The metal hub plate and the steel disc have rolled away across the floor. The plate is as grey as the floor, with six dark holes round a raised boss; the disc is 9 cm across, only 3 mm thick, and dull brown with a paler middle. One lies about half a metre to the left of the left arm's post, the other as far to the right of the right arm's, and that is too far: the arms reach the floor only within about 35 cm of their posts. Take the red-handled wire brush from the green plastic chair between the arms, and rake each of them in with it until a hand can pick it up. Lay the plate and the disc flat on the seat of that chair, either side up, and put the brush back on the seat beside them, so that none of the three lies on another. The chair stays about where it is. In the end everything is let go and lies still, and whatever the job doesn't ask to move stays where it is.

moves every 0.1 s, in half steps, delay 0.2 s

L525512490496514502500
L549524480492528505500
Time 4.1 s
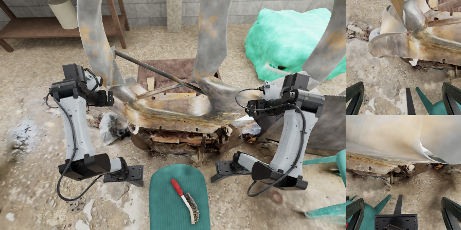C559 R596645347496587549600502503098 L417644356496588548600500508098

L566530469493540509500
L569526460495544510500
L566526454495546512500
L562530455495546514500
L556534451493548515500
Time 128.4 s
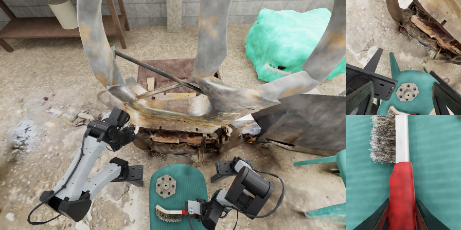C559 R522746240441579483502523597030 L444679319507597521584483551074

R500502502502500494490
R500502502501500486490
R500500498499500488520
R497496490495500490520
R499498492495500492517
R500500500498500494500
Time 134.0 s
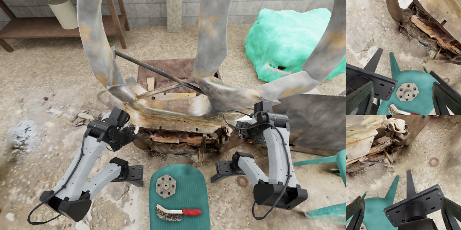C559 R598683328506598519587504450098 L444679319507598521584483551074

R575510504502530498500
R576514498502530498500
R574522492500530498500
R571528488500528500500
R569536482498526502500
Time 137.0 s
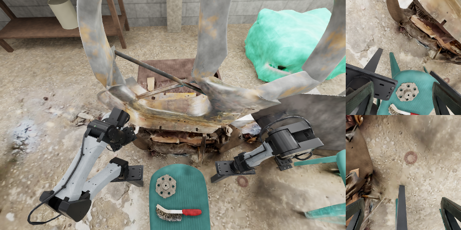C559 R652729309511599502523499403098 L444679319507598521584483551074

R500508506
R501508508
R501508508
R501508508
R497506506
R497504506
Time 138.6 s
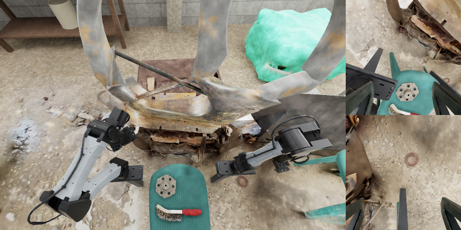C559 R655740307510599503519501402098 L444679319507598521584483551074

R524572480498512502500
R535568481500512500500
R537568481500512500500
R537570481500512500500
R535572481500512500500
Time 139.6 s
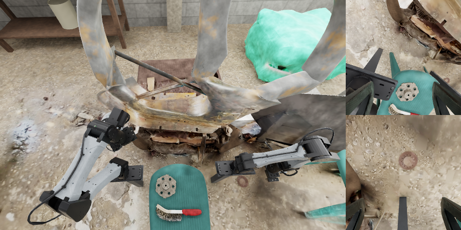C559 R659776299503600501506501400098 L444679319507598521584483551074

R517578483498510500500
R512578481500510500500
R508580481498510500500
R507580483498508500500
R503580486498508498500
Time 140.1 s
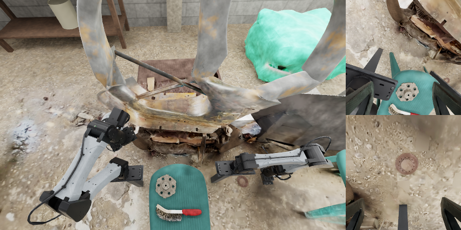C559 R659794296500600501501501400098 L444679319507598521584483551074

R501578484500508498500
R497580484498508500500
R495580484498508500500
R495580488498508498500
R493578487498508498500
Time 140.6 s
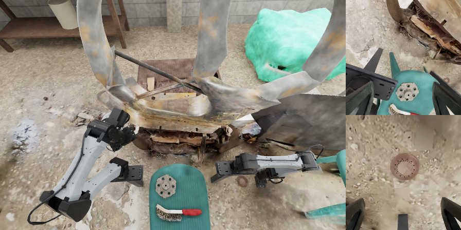C559 R655812294499600501498501400098 L444679319507598521584483551074

R493580489498508500500
R493580489498508500500
R497574490498506498500
R499564492
R503554492
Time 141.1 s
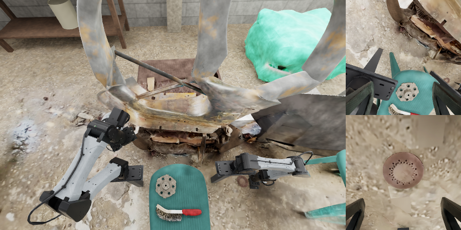C559 R651829293498600501495501400098 L444679319507598521584483551074

R511532493
R511526493
R514526495
R512528495
R505524494
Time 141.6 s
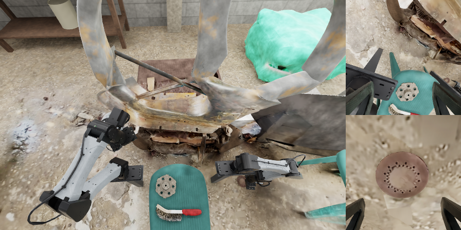C559 R650836293498600501495501400098 L444679319507598521584483551074

R503520494
R505518494
R506518496
R506520496
R506514496
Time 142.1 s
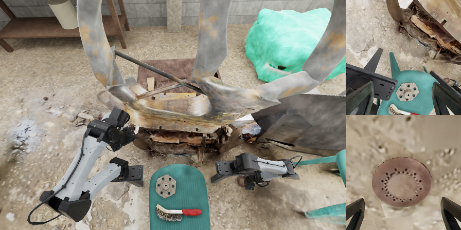C559 R651841293500600501495501400098 L444679319507598521584483551074

R503508494
R503502494
R506502496
R506502496
R506502496
R504502496
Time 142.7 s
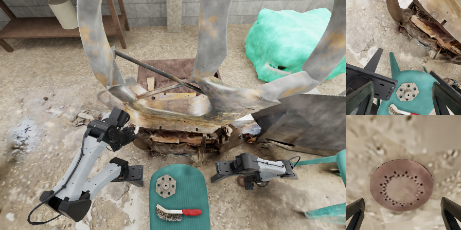C559 R651842293500600501495501400098 L444679319507598521584483551074

R502502496
R498502496
R498500496
hold
hold
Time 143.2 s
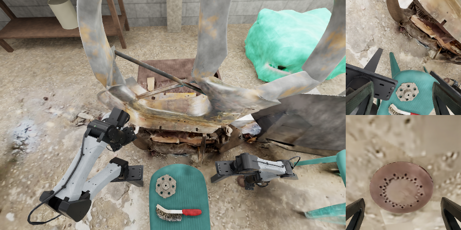C559 R651843292500600501493501400098 L444679319507598521584483551074

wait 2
R500506500
R498516500
R498524502500496500500
R494526502
R496522502
R500518502
R504516502
R504516502
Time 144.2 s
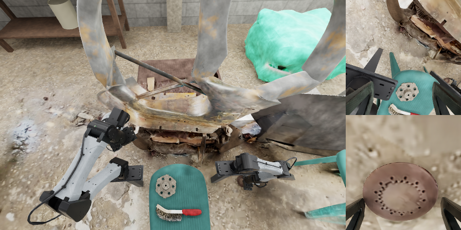C559 R650847292499600501493501400098 L444679319507598521584483551074

R504514502
R500514502
R500510500
R500506500
R500502500496496496500
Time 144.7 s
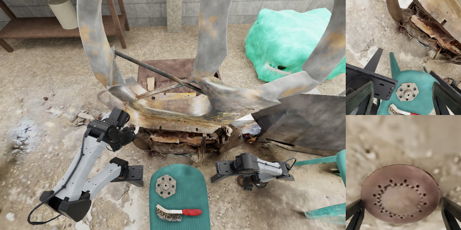C559 R650848292497600502493502400098 L444679319507598521584483551074

hold
R498498500
R500494500
R502490500
R500500500500500500500
hold
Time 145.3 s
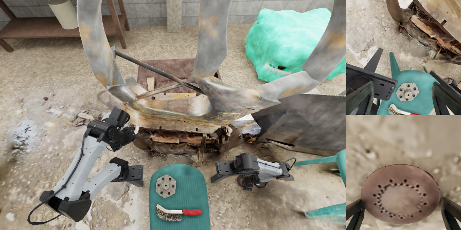C559 R650848292499600502493502400098 L444679319507598521584483551074

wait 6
R500492500
R500484500
R506484503498496496500
R514484505496494494500
R531490506497494492500
R541494505497496490500
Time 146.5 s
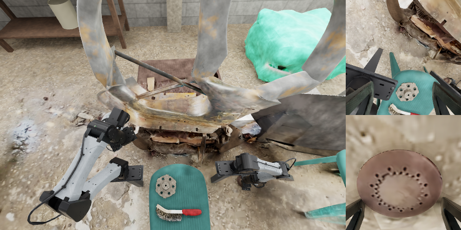C559 R646848292496600502493501400098 L444679319507598521584483551074

R538498503499496490500
R534500503499496490500
R534502503499496490500
R534504503499498490500
R534502503499498490500
R534500503499498490500
R534500503499498490500
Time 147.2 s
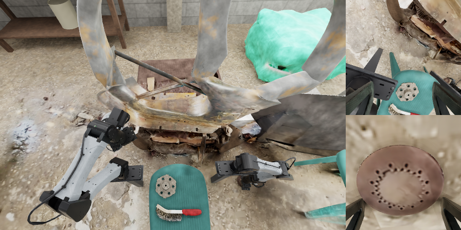C559 R646848293495600501494501400098 L444679319507598521584483551074

R534498503499498490500
R534494503499498490500
R534492503499498490500
R500500500500500500500
hold
R502498500
R506496500
R506494500
R506492500
R510490499
R508490499
R508490499
R514490499
R518492499
R520492498
R524492498
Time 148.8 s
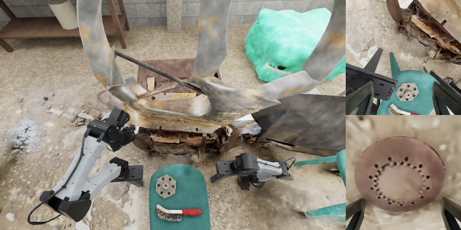C559 R643848293493600501494501400098 L444679319507598521584483551074

R522492498
R516494499
R506498500
hold
R496502500
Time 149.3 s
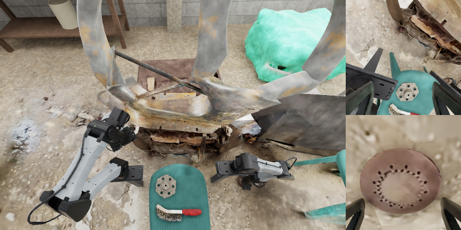C559 R647847293496600501494501400098 L444679319507598521584483551074

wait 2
R516502501
R534502499
R530502500500500500460
R526502500500500498460
R508502499500500500460
R502502500500500500460
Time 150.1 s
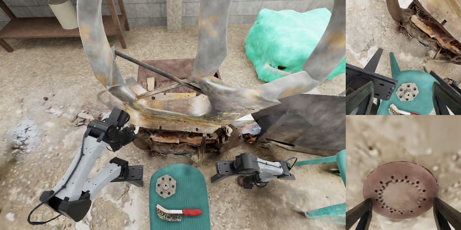C559 R650847292496600501495501400059 L444679319507598521584483551074

R504502500500500500460
R502502500500500500471
R504502500500500500487
hold
hold
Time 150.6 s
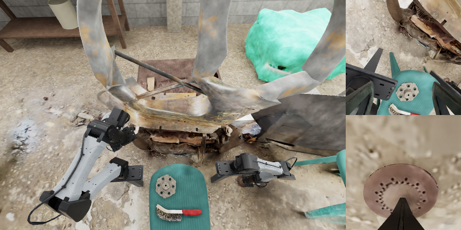C559 R650847292496600501495501400000 L444679319507598521584483551074

R496502500
R494488500
R494472500
R500432500
R508400499
R524422498
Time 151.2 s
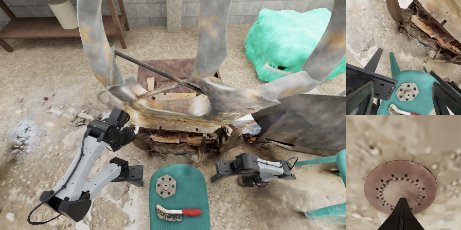C559 R648843293493600501494501400000 L444679319507598521584483551074

R528458498500500494500
R510486499
R490494501
R492496501
R496496500
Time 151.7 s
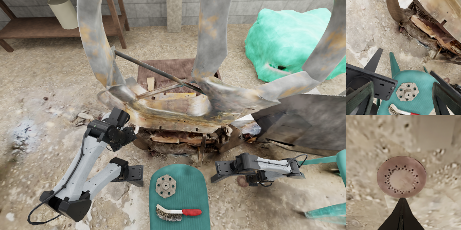C559 R652834292496600501495501400000 L444679319507598521584483551074

R500496500
R504496500
R506496500
R508496499
R508498499
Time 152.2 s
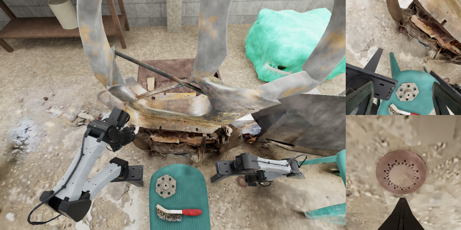C559 R650834292495600501495501400000 L444679319507598521584483551074

R504498500
hold
hold
R498510500500500498540
R494520500500500498540
R488530503500500498540
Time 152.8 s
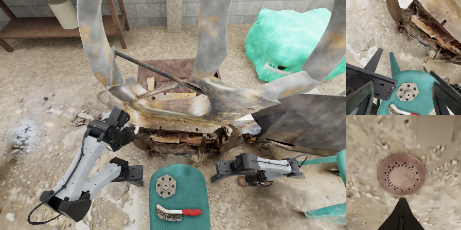C559 R651833292496600501495501400016 L444679319507598521584483551074

R476538504500500500540
R466546503500500502540
R452550504500500506531
R452550504500500504516
R456548506500500502506
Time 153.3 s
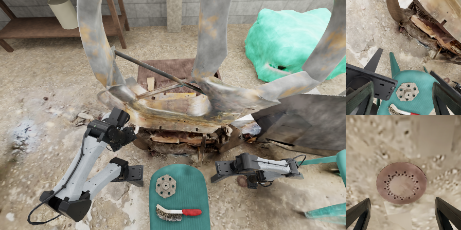C559 R653837292500600501495501400092 L444679319507598521584483551074

R458546505
R458544505
R462536507
R466534507
R468534507
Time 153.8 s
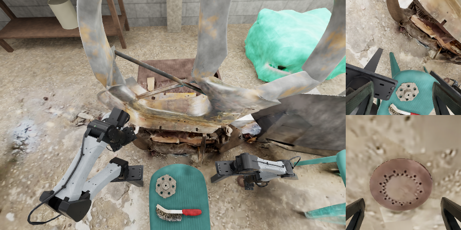C559 R650842292501600501495501400098 L444679319507598521584483551074

R468532507
R464532505
R462532505500500506500
R462530505500500506500
R460530505501500508500
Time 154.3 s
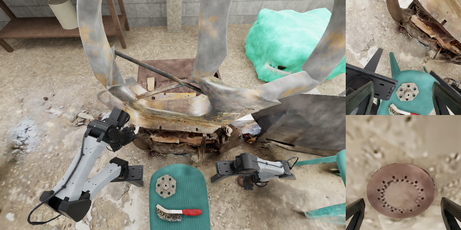C559 R651845292503600501495501400098 L444679319507598521584483551074

R462528505501500508500
R462526505501500508500
R462522505501500508500
R458522505501500508500
R458520505501500508500
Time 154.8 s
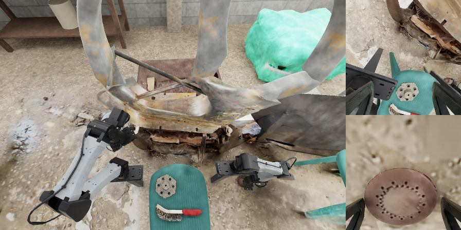C559 R652847292504600501495501400098 L444679319507598521584483551074

R458520505501500508500
R464516505501500508500
R472512504500500506500
R472512504
R472512504
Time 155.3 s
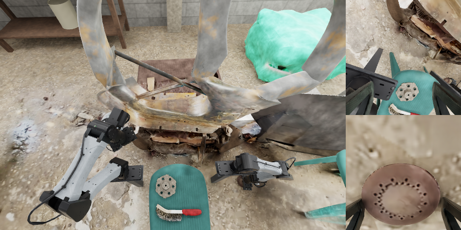C559 R650848292503600501495501400098 L444679319507598521584483551074

R488508505
R502506504
R502506504500500504460
R500506504500500502460
R500506502498500500460
R500506502498500500460
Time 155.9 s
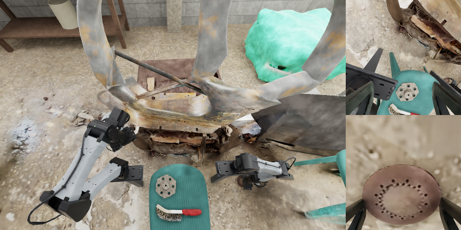C559 R650848293500600501495501400093 L444679319507598521584483551074

R500506502500500500460
R500490502
R500476502
R500436504
R510400503
R536416501499500492490
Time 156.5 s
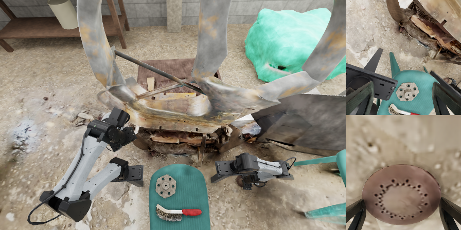C559 R647847293498600501495501400093 L444679319507598521584483551074

R552450500499500488490
R540480501499500490490
R512488501
R508490501
R510490501
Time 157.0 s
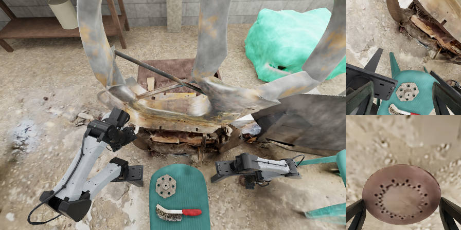C559 R649836293499600501495501400093 L444679319507598521584483551074

R516490503
R520490500
R520492500
R510496499
hold
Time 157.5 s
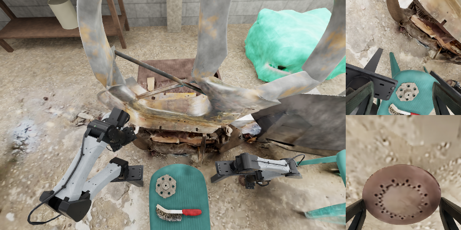C559 R650835293500600501496501400093 L444679319507598521584483551074

R496502500
R496502500
R496502500
R496502500
R496502500
R496502500
R496502500
R496502500
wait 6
R519464510500496500490
R542426521500492500490
R563390531500488496490
R587374535501488490490
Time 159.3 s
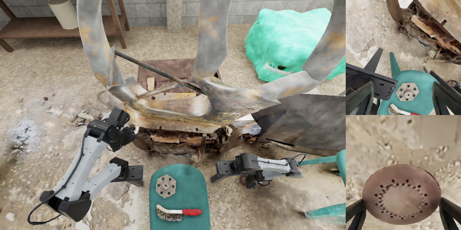C559 R649832294497600501497501400093 L444679319507598521584483551074

R577370538501488488490
R551372538501490492490
R523374540500490496490
R515374539500490496490
R511372539502488494490
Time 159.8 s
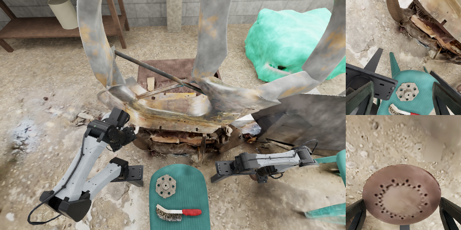C559 R661808302503600501506501400093 L444679319507598521584483551074

R509370539502488494490
R499368540502488494490
R493370541501488492490
R487372541503488492490
R485374539503486492490
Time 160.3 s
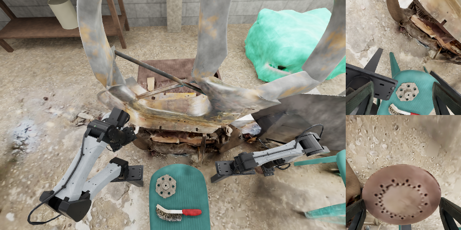C559 R660782310503600501516501401093 L444679319507598521584483551074

R481374540503486492490
R477376540503486490490
R475376540505486490490
R473376538505486492490
R473376536505486492490
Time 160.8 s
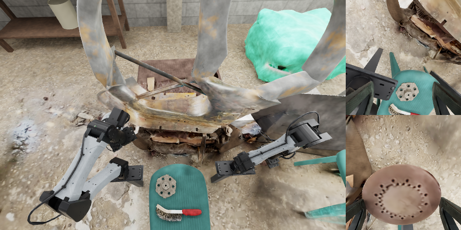C559 R654755318506600502527501404093 L444679319507598521584483551074

R473378536505486490490
R471378533507486489490
R468380529507486489490
R468378525507486489490
R472374526509486489490
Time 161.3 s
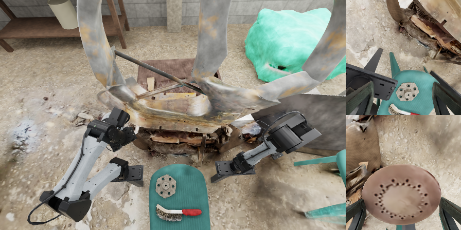C559 R645730325508600505539501408093 L444679319507598521584483551074

R474374530511486487490
R468378531513486485490
R464398527513488487490
R462412523511490489490
R460424521511490493490
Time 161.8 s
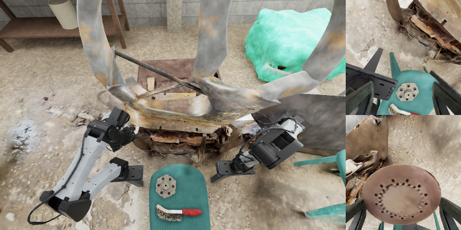C559 R633707328510599508549502413093 L444679319507598521584483551074

R455428520511488493490
R449430520512488495490
R445432519512486495490
R441438519514486497490
R439444515514486497490
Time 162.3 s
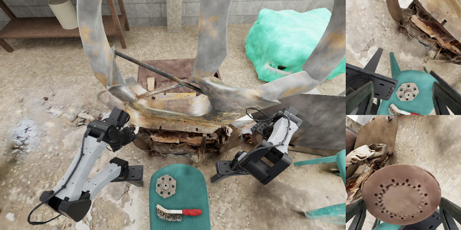C559 R619693330510599512560503420093 L444679319507598521584483551074

R433448514514484501490
R431452512512484501490
R429456510512484503490
R426460508512484505490
R424466504511482509490
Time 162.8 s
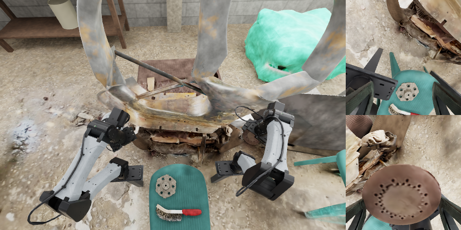C559 R603686330507598516573506432093 L444679319507598521584483551074

R422468504511482511490
R420474501509480511490
R415476497507480513490
R415480491503482514490
R417482487501484514490
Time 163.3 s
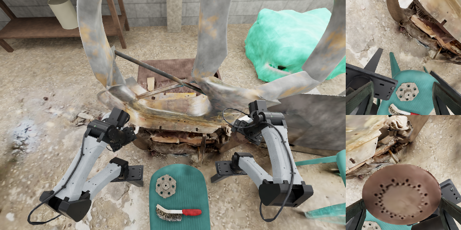C559 R586683329499598519586511451093 L444679319507598521584483551074

R418486483501484514490
R420488478499484514490
R420490475497484512490
R419494473497482512490
R419500471495482510490
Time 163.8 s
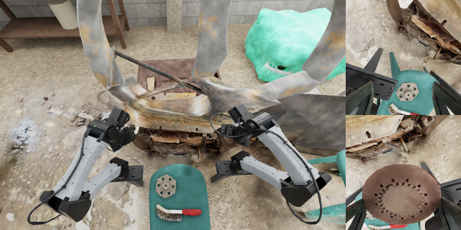C559 R571683325490598517594515469093 L444679319507598521584483551074

R423504466493482509490
R426512460490484505490
R428516456490484503490
R432524453492482499490
R438530451492482497490
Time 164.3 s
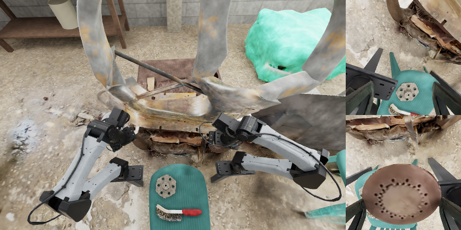C559 R553685316483598511598518490093 L444679319507598521584483551074

R444538448492484495490
R448542448494484495490
R452544448493484493490
R456548449495482490490
R460556451497482490490
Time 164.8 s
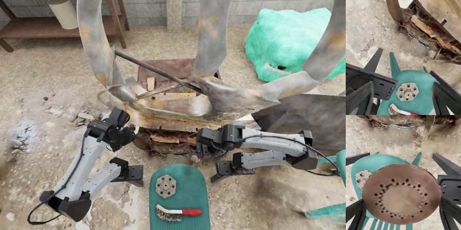C559 R541692306484599504599516506093 L444679319507598521584483551074

R464560451497482490490
R470556456497484490490
R476558456499484490490
R480564453499482490490
R482570451499482488490
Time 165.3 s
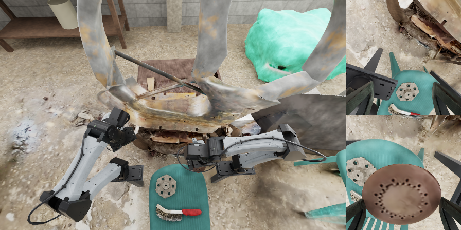C559 R531703295489599501597511522093 L444679319507598521584483551074

R491552467499488490490
R495552466501488490490
R495558460501486492490
R496574454501484490490
R506556471501490490490
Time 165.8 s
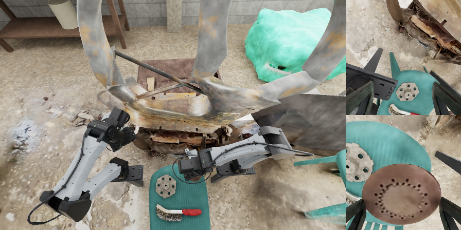C559 R528714287493600500594507532093 L444679319507598521584483551074

R508558473501490492490
R506564469502488494490
R511580465501486490490
R516560479503492490490
R513558489501496492490
